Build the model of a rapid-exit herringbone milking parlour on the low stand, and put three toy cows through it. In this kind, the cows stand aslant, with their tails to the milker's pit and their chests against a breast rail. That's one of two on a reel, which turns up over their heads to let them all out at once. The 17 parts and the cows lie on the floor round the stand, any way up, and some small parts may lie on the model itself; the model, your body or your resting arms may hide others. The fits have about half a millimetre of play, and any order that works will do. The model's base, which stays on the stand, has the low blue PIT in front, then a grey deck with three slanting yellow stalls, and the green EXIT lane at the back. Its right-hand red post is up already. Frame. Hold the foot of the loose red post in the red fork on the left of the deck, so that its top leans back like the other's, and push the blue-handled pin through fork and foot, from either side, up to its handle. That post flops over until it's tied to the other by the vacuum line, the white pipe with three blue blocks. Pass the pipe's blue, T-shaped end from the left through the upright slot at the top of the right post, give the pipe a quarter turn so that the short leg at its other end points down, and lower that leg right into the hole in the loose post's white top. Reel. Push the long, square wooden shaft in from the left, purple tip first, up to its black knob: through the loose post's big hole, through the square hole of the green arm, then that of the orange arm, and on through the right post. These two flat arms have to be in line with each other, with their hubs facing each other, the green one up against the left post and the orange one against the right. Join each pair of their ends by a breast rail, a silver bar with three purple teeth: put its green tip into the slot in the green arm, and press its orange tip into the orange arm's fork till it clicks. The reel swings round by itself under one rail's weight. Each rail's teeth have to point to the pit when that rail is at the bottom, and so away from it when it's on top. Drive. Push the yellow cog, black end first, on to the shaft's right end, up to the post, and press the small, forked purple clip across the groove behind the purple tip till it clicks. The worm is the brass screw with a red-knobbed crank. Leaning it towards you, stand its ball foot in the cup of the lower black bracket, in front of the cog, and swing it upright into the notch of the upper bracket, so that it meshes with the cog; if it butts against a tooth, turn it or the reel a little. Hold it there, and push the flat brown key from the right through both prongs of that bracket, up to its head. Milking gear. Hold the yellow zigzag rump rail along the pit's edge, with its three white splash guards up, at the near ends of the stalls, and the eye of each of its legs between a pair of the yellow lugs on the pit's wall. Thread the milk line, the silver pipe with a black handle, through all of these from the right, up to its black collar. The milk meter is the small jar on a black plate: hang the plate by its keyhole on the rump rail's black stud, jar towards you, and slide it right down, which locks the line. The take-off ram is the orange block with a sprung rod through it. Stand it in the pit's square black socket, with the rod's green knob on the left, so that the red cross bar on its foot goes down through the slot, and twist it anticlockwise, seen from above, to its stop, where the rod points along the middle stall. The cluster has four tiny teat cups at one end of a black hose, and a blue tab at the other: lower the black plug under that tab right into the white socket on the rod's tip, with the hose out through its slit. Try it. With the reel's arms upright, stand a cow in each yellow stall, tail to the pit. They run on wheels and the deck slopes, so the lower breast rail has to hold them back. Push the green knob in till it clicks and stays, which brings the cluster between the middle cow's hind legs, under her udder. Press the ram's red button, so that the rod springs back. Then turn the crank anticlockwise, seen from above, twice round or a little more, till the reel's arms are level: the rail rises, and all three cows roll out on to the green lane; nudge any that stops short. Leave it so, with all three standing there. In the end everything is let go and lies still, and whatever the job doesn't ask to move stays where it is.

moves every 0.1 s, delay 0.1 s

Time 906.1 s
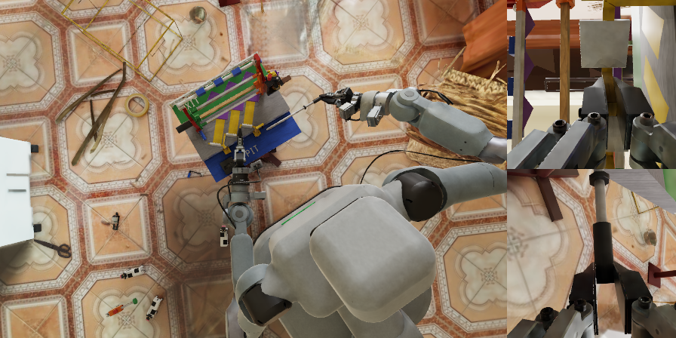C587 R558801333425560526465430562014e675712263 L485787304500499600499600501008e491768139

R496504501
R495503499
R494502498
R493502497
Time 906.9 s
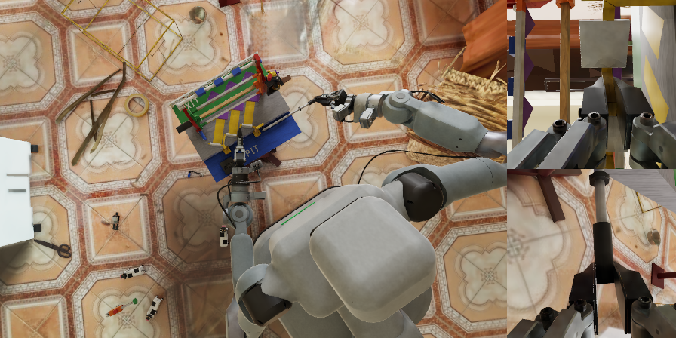C587 R554804332425561526465430562014e673712268 L485787304500499600499600501008e491768139

hold
hold
R497500500
R495500499
R494500498
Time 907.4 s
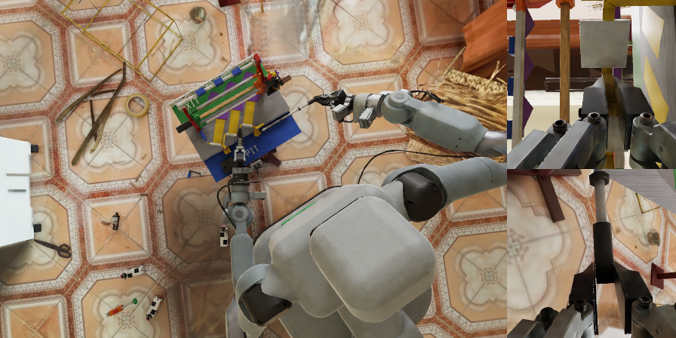C587 R553804332425561527465430562014e673712268 L485787304500499600499600501008e491768139

R495500497
R495500497
R495500497
R497500498
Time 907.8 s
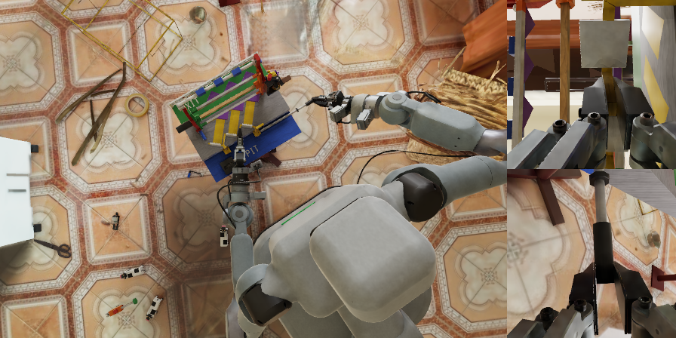C587 R552804332425561527465430562014e673712270 L485787304500499600499600501008e491768139

hold
hold
hold
R494500497500500501508
R488500493
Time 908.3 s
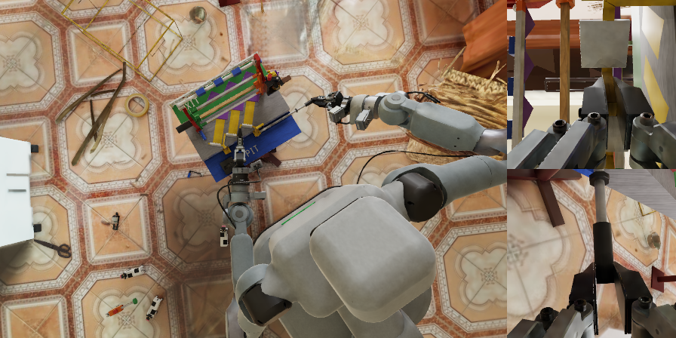C587 R551804331425561526465430562014e673712270 L485787304500499600499600501008e491768139

R485499491
R485498490
R482497487
R483498489
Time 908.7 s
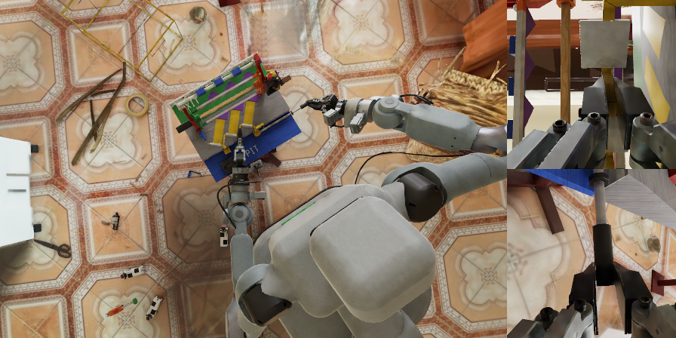C587 R546804328425561527465430562014e672713273 L485787304500499600499600501008e491768139

R484499491
R485499491
R486499491
R488499492
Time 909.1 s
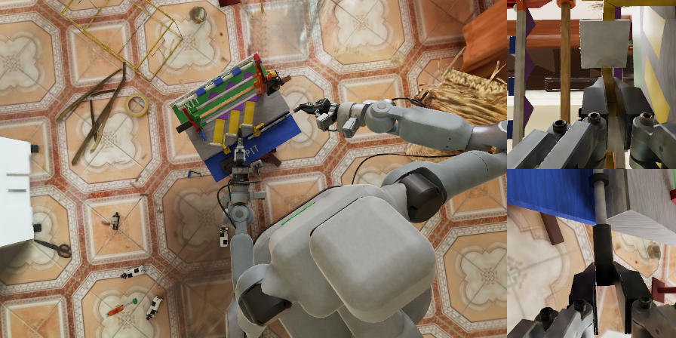C587 R540804325425561527465430562014e670716276 L485787304500499600499600501008e491768139

R490499493
R494499496
R494499496e498502503
R493500496
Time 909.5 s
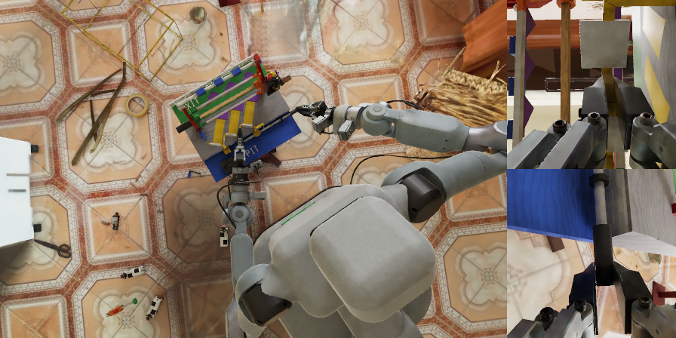C587 R537804323425561527465430562014e669719276 L485787304500499600499600501008e491768139

R492499494
R493499495
R494499495
R496499497
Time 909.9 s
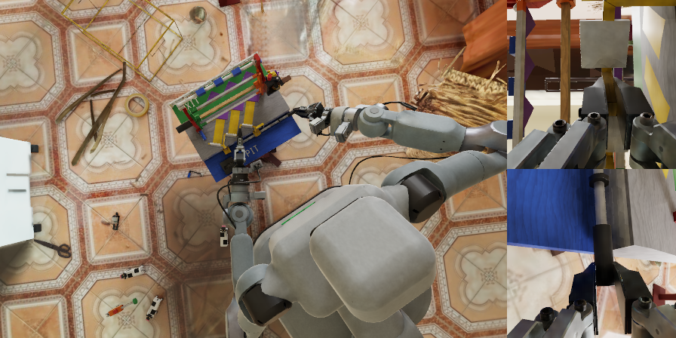C587 R534804321425561527465430562014e669721276 L485787304500499600499600501008e491768139

R498499498
R498499498
R499499498
R499499498
hold
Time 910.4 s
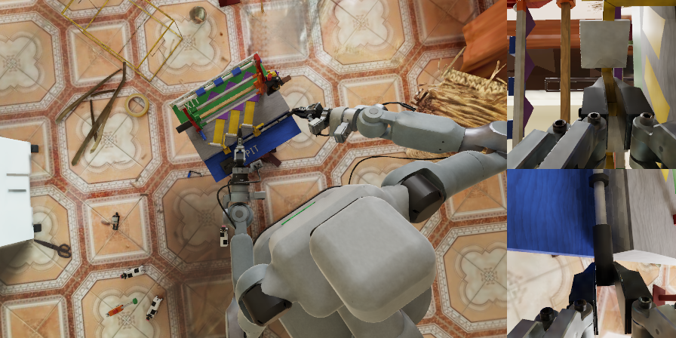C587 R534804321425561527465430562014e668721276 L485787304500499600499600501008e491768139

hold
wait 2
R494500497
R489500494
R485499491
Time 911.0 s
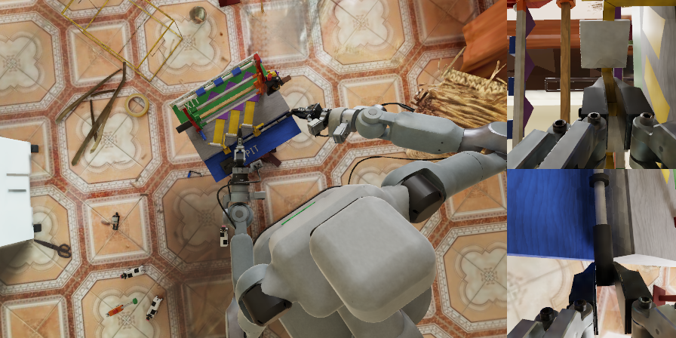C587 R532804320425561527465430562014e668723276 L485787304500499600499600501008e491768139

R485500491
R485500491
R485500491
R491499495
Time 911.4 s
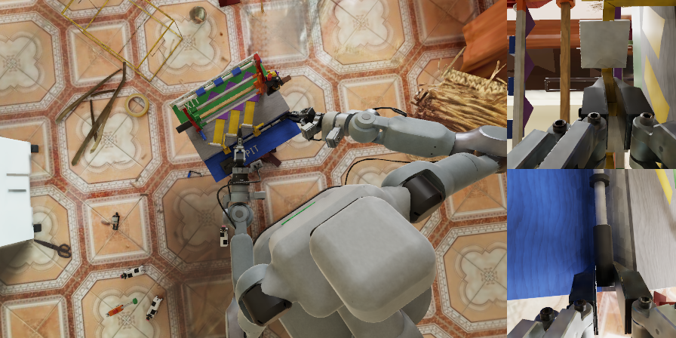C587 R527804317425561527465430562014e666730275 L485787304500499600499600501008e491768139

R492499495
R491500495
R490500494
R494500497
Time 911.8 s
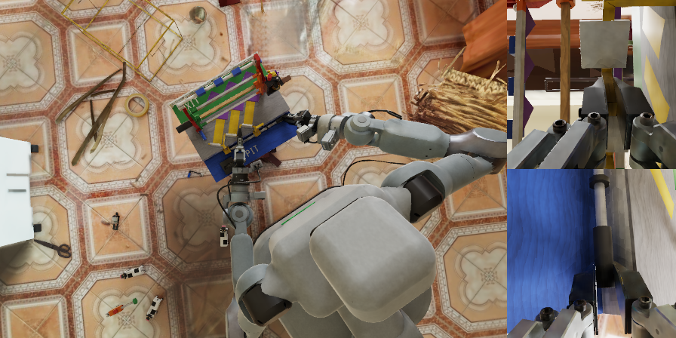C587 R523804315425560527465430562014e664734274 L485787304500499600499600501008e491768139

R495500497
R494500496
R493500496
R493500496
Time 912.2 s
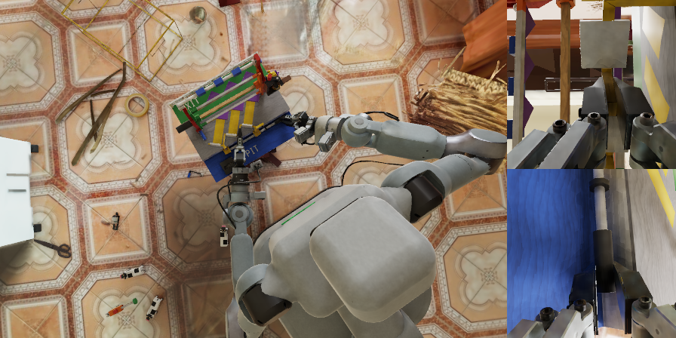C587 R521804314425560527465430562014e662737274 L485787304500499600499600501008e491768139

R494500497
R497500498
hold
hold
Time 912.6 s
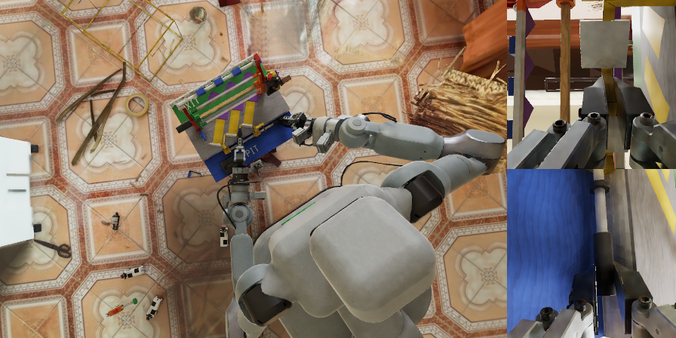C587 R520804313425561527465430562014e661739274 L485787304500499600499600501008e491768139

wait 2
R499500499500499500514 L500500500500500500514
R500500500500499500508 L500500500500500500509
R501501501 L499500500500500500507
R501500503 L498499501
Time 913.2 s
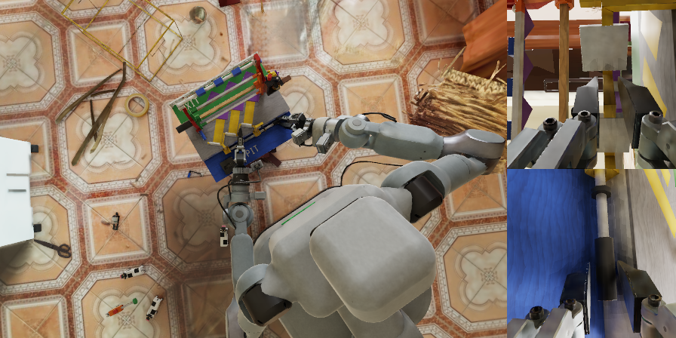C587 R519804312425560526465430562022e661739274 L485787303501499600500600501016e491768139

R502500503 L498499501
R502500503 L498498501
R501500502 L499498500
R501501502 L499499500
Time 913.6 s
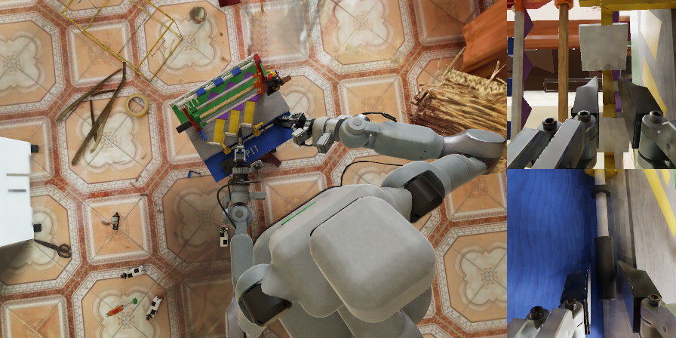C587 R519804312425560525465430562022e662738274 L485787304501499600500600501016e491768139

R501501502
R501501502
R501501502
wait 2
R505500504
R509500506
R509500506
R505500504
R504499503
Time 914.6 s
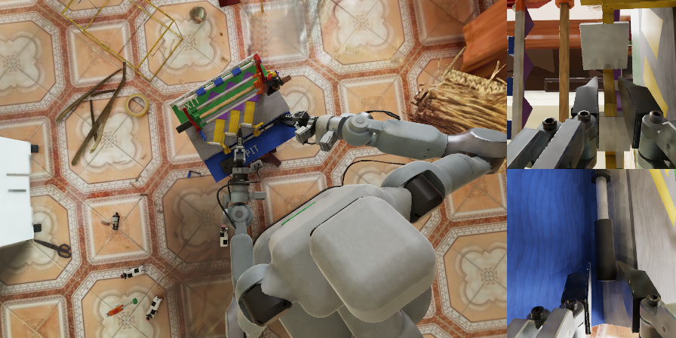C587 R522804314425561526465430562021e663735274 L485787304500499600500600501016e491768139

R505499504
R506499505
R506500505
R505500504
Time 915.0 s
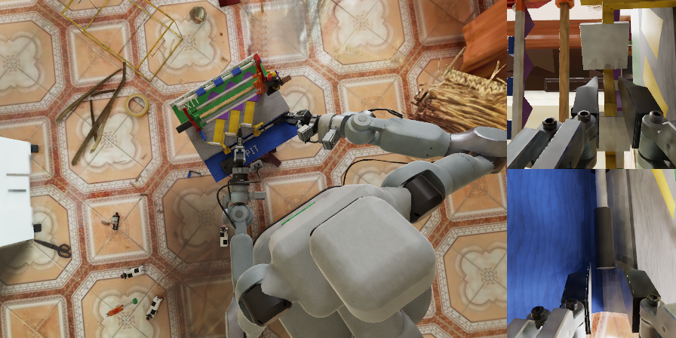C587 R524804315425561526464430562021e664733275 L485787304500499600500600501016e491768139

R503499503
R501499502
hold
hold
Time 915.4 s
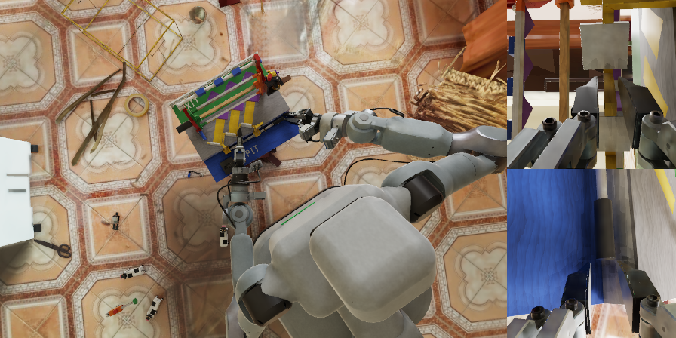C587 R525804316425561526464430562021e665731275 L485787304500499600500600501016e491768139

R500499501500501500479
R500499501500501501479
R499500497499499501488
R499501495
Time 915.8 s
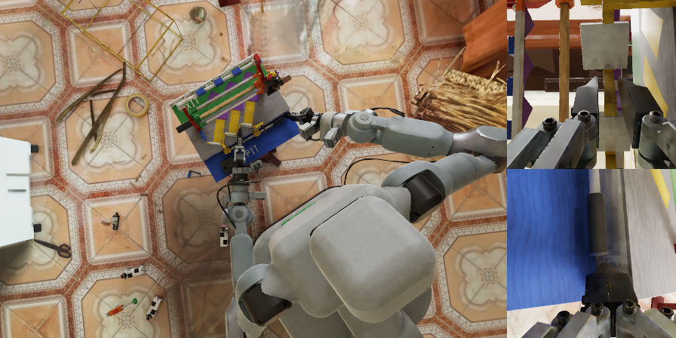C587 R525804317425560527466429562000e665731275 L485787304500499600500600501016e491768139

R500500497
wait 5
R498500499
R496500498
R494500497
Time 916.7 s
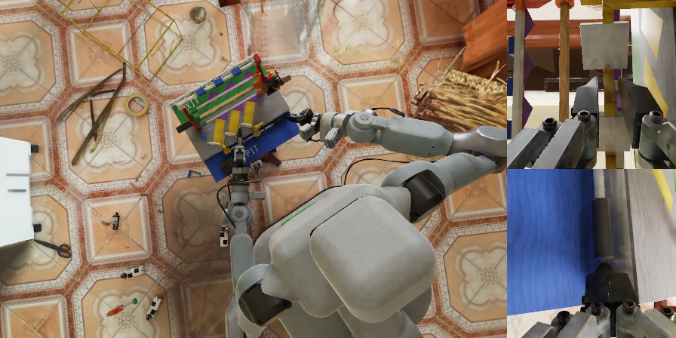C587 R525804316424560526465430562000e665732275 L485787304500499600500600501016e491768139

R494500497
R494500496
R495500496
R495500496
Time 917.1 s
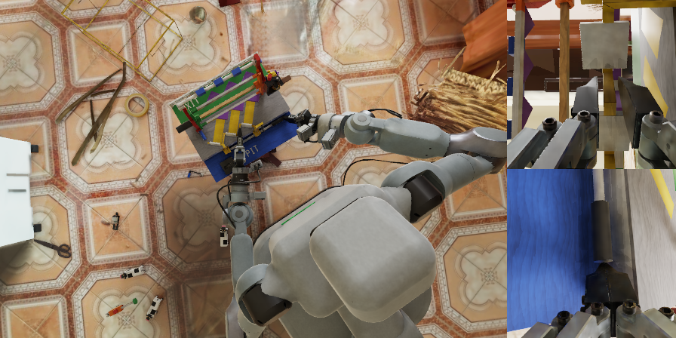C587 R523804315425560526465430562000e664734274 L485787304500499600500600501016e491768139

R494500496
R494499496
R494499496
R496500497
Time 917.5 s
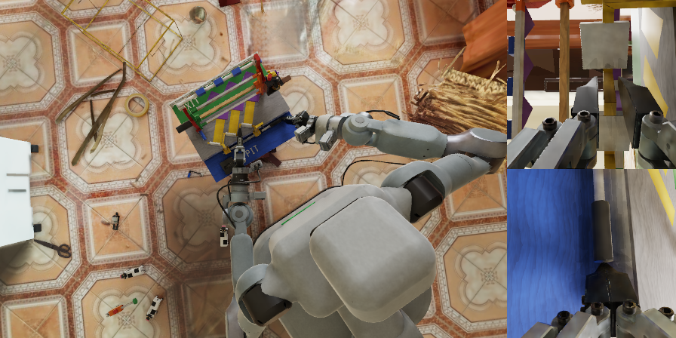C587 R521804314425560526465430562000e663736274 L485787304500499600500600501016e491768139

R498500498
R498500498
R498500498
R498500498
R499499498
R499499498
R499499498
R499499498
R499499498
R499499498
R499499498
R499499498
R502500500 L500500489500500500540
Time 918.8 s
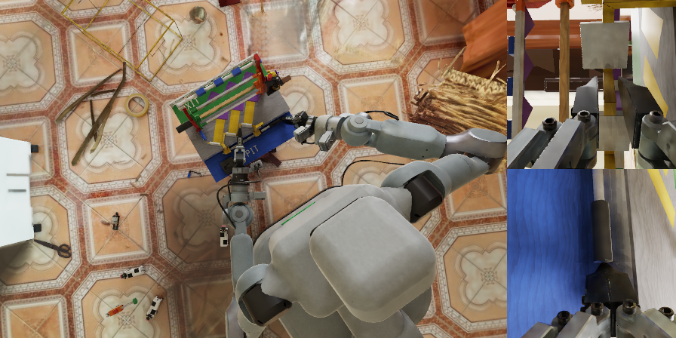C587 R521804314425560526465430562000e663736274 L485787304500499600500600501016e491767138

R505500503 L500500477500500500540
R510496502 L501500470498501502540
R514493501 L501498469497502503529
R516491501 L499491474493504508518
